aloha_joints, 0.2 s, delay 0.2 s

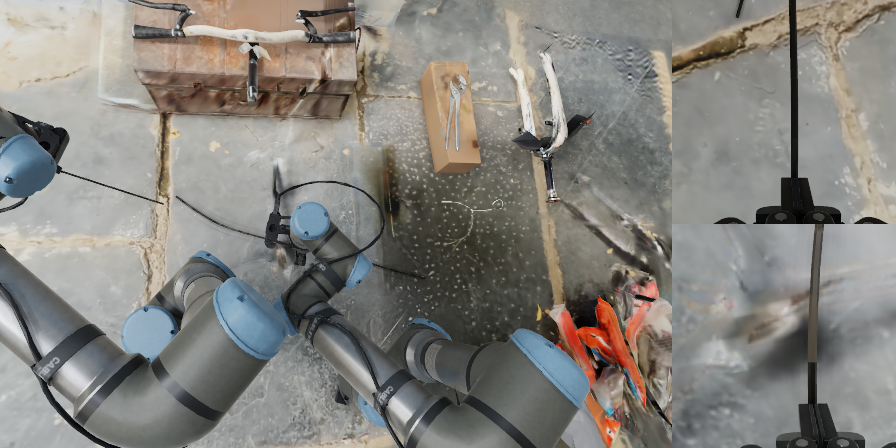R joints -28 -90 -130 -52 90 -36, 304 16 85, 0 0 -100, 99 14 0, 3. L joints -23 -70 -109 -89 90 157, 264 541 315, 0 0 -100, -100 0 0, 2. Camera 131 43 1131, 24 -9 -97, 28 -95 16
[-0.404, -1.222, -1.909, -1.552, 1.563, 2.732, 0.03, -0.488, -1.567, -2.261, -0.915, 1.566, -0.628, 0.04]

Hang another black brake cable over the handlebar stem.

[-0.404, -1.222, -1.909, -1.552, 1.563, 2.732, 0.00, -0.534, -1.569, -2.193, -0.981, 1.564, -0.692, 0.00]
